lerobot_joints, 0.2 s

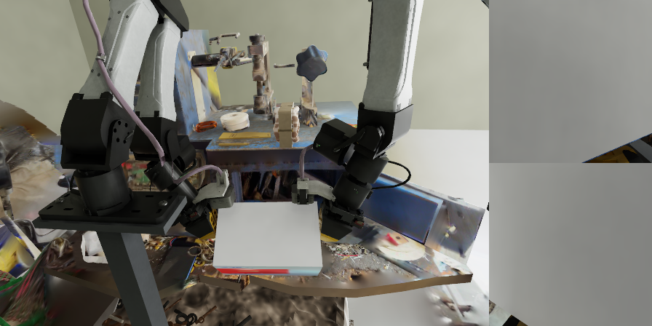R joints 52 133 43 17 -18 -36, 160 -15 113, -8 42 -90, 100 3 -8, 0. L joints -5 134 17 30 32 83, 150 212 115, 0 -52 -85, -100 -2 1, 0. Camera -315 24 492, 89 21 -41, 18 -98 -9
{"right_j1.pos": 52.0, "right_j2.pos": 133.0, "right_j3.pos": 43.2, "right_j4.pos": 17.1, "right_j5.pos": -18.4, "right_j6.pos": -35.9, "right_grip.pos": 0, "left_j1.pos": -4.7, "left_j2.pos": 133.7, "left_j3.pos": 16.6, "left_j4.pos": 30.4, "left_j5.pos": 31.9, "left_j6.pos": 82.9, "left_grip.pos": 0}

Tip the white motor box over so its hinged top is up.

{"right_j1.pos": 54.7, "right_j2.pos": 136.4, "right_j3.pos": 43.3, "right_j4.pos": 27.2, "right_j5.pos": -19.7, "right_j6.pos": -34.3, "right_grip.pos": 0, "left_j1.pos": -5.7, "left_j2.pos": 143.1, "left_j3.pos": 16.3, "left_j4.pos": 43.5, "left_j5.pos": 36.8, "left_j6.pos": 82.3, "left_grip.pos": 0}
